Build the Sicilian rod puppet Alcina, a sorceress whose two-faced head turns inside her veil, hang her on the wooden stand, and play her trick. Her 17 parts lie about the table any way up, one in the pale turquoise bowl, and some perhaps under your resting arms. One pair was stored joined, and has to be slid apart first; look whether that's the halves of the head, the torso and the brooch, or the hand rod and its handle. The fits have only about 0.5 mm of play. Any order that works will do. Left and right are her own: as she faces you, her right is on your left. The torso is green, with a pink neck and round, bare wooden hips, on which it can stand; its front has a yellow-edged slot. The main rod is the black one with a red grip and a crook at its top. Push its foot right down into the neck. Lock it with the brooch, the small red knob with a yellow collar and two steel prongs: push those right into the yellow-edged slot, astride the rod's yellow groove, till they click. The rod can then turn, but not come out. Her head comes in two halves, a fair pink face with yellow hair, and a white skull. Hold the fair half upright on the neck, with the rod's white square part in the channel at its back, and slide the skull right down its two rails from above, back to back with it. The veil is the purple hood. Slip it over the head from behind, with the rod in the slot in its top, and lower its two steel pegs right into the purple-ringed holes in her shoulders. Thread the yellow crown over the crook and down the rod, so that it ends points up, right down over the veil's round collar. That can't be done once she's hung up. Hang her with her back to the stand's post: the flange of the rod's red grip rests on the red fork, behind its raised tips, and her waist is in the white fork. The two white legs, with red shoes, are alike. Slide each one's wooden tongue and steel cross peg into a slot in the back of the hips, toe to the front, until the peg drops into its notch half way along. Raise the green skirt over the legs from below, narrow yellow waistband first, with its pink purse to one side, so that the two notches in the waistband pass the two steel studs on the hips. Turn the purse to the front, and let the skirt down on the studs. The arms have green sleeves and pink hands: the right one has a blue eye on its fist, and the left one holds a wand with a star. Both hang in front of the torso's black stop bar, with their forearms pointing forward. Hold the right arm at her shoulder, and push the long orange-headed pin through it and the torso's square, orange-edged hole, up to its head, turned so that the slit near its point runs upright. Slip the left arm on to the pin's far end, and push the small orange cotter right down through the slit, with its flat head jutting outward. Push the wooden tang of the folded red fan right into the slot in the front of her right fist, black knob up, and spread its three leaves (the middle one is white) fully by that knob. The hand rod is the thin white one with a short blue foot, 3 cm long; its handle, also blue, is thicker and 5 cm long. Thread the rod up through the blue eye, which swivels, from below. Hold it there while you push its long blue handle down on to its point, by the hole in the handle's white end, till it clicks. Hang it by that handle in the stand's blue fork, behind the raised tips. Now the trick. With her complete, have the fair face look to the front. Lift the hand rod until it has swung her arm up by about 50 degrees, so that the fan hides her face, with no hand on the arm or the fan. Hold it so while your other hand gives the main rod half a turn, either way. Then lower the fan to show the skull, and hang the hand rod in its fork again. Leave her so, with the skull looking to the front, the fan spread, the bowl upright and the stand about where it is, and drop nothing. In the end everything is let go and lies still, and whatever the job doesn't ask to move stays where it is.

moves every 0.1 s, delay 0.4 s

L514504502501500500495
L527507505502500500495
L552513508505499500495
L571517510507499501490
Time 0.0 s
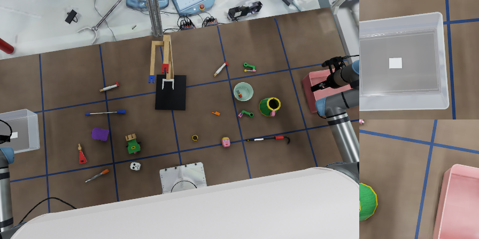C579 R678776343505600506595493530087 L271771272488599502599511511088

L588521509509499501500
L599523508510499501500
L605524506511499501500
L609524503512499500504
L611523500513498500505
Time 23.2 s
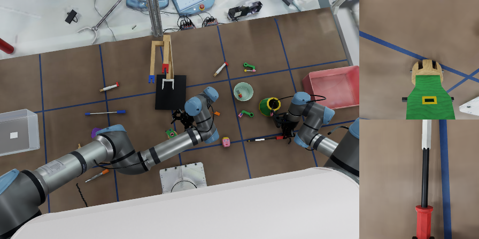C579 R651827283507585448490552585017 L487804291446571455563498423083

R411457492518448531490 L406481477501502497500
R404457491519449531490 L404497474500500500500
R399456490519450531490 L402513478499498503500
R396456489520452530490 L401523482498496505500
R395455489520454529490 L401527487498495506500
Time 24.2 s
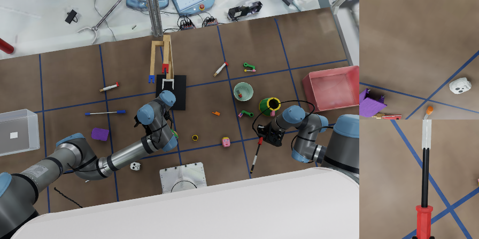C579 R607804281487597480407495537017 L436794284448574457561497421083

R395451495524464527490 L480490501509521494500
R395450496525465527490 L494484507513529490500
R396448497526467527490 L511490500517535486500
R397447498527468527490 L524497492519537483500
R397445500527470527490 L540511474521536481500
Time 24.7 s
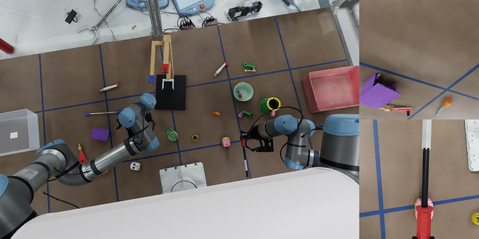C579 R579792279468594491405468495017 L415799282446572456562499421083

R398444501528471528490 L553522458523533479500
R399442503529473528490 L566528449524529477500
R401443505530474529490 L576531444525525476500
R402443507532477530490 L587523457526520474500
R403442509533478531490 L594514471527516472500
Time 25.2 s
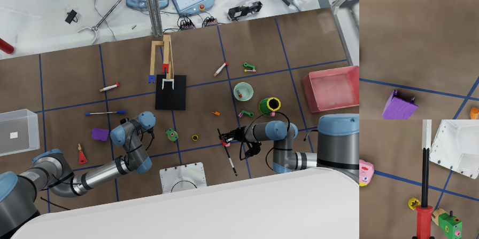C579 R544776278443582500429450450017 L417798280447584490530508405083

R404441512535480532490 L595496496527512471500
R405440514537482534490 L593480518527509471500
R410442516539485536490 L583471525523506473500
R416445518540488538490 L574467527520504476500
R434458515538493537490 L553474520514502483500
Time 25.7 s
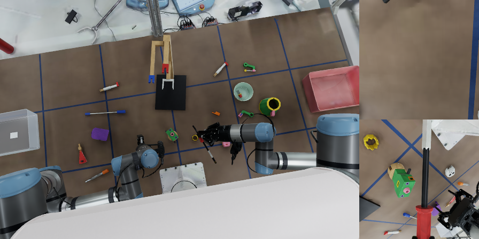C579 R514760280420560504462455419017 L440806267472593525509529405083

R451471512535496535490 L534482513509501489500
R471492508527499528490 L519490507505500494500
R485510503519500520490 L509495503502500497500
R494520501512500512490 L504497502
R498525500506500507490 L502499501
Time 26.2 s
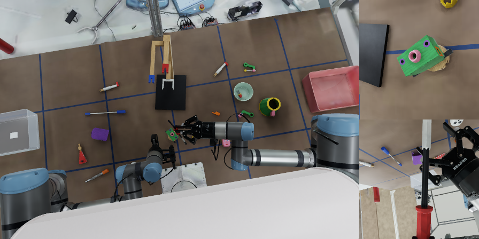C579 R488744284403523507488482402017 L464799273498588547513547413083

R499520500503500504490
R499514500
R499507500
R499503500
hold
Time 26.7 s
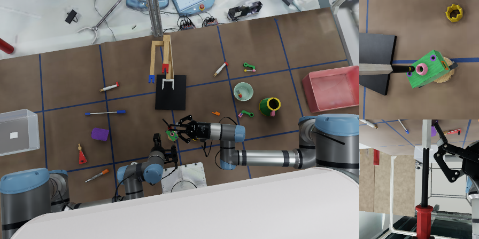C579 R483746286400502509491499400017 L468797274501587550514549414083

hold
hold
hold
hold
hold
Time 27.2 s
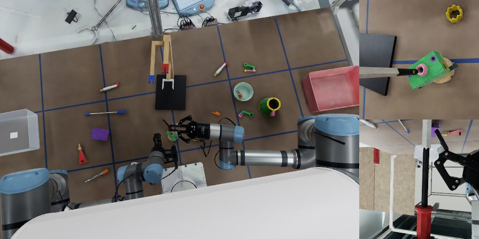C579 R483749286400501509491500400017 L468797274502587549515549414083

hold
R501501500
R502501500499501499490
R503501500
R503501500
R502499499
R502499499
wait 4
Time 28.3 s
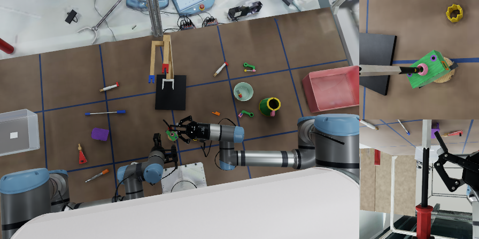C579 R483749286401501510490499401017 L468797274501587549514549414083

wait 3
R499501501
R499502501
R499503501
R499504501
R500505501
R500505501
R500505501
R500505501
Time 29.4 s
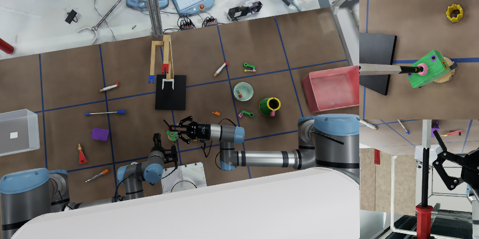C579 R484749286401501510490499401017 L468797274501587549514549414083

R500505500
R499504500
R499505500
R499505500
R499505500
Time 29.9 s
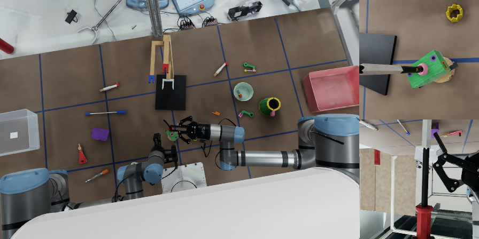C579 R484750286401501510490499401017 L468797274501587549514549414083

R500506500
R500506500
R500505500
R499505500
R499505501
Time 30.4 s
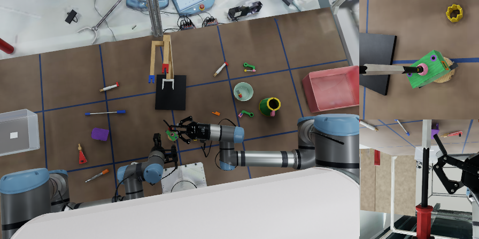C579 R484750286401501510490499401017 L468797274501587549514549414083

R499506501
R499506501
R500505500
R500505500
R500505500
